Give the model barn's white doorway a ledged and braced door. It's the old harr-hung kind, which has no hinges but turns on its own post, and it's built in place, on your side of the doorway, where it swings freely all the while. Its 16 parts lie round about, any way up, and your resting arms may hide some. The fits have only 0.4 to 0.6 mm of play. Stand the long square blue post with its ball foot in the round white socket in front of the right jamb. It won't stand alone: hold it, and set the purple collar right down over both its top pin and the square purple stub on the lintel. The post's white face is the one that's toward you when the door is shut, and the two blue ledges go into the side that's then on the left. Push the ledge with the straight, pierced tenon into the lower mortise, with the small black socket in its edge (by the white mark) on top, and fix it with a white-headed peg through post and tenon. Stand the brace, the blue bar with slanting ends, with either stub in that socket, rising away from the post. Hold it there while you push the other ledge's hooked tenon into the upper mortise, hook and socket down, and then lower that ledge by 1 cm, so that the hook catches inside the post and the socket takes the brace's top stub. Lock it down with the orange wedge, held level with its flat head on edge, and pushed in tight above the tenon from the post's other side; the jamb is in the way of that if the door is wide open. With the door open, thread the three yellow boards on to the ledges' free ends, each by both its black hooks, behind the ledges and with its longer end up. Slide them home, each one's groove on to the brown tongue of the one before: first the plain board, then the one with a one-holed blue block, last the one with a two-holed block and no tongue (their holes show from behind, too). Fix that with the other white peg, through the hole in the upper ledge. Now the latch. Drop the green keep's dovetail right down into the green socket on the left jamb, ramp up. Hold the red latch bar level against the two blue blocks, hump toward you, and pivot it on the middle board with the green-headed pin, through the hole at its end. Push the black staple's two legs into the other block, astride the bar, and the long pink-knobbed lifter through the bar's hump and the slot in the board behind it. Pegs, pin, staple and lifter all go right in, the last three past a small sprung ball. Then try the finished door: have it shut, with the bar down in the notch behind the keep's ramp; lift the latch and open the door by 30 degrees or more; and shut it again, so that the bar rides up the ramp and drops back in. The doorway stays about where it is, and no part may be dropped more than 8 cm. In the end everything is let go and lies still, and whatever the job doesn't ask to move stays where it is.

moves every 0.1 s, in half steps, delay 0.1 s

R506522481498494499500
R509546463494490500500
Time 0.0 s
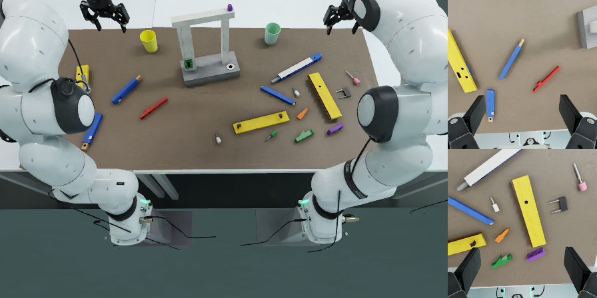C567 R602678439504600496600496499087e597620323 L395677444498600498600502490088e394622326

R516564446492486499500
R521574435492482499500
R524574428494480498500
R524570426494480498500
R526570422495478496500
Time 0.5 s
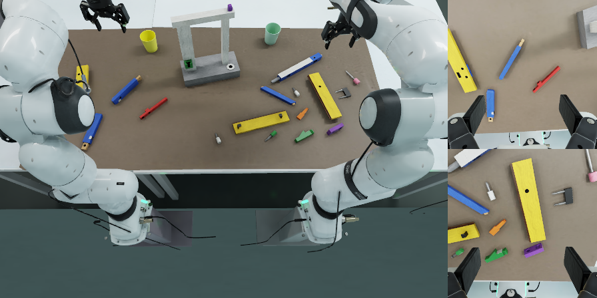C567 R604691431504599488600497507087e598620320 L395677444498600498600502490088e394622326

R526570422495478496500
R527570425495478496500
R527572425495478496500
R526572426495478496500
R525570428497478497500
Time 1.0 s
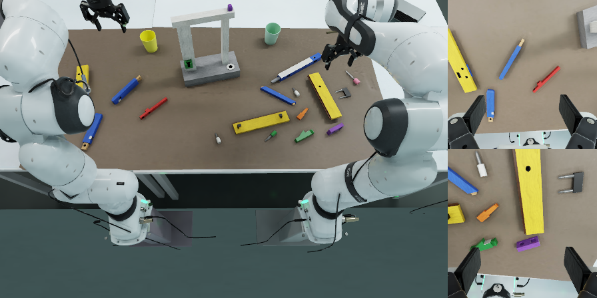C567 R607705419506598482598497517087e598619314 L395677444498600498600502490088e394622326

R525570428497478497500
R528570427495478496500
R528568427495478496500
R528570427494478498500
R525570428496478498500
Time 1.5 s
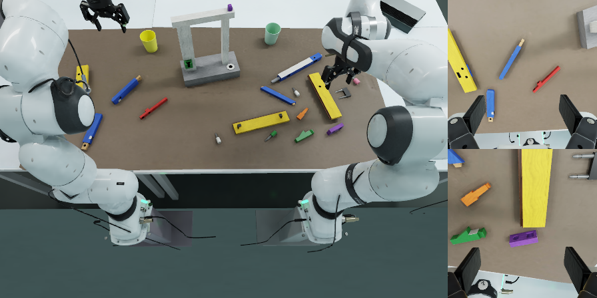C567 R610718407509597476596498528087e599618309 L395677444498600498600502490088e394622326

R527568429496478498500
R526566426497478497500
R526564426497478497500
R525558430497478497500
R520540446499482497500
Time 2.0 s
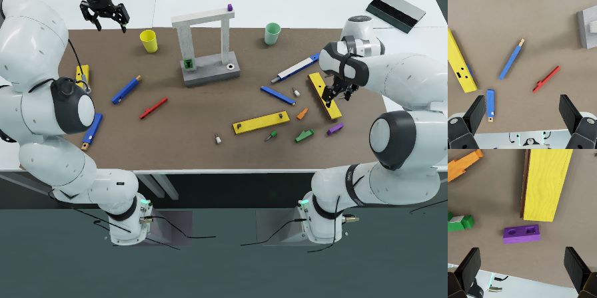C567 R613731397512595472593499536087e599618306 L395677444498600498600502490088e394622326

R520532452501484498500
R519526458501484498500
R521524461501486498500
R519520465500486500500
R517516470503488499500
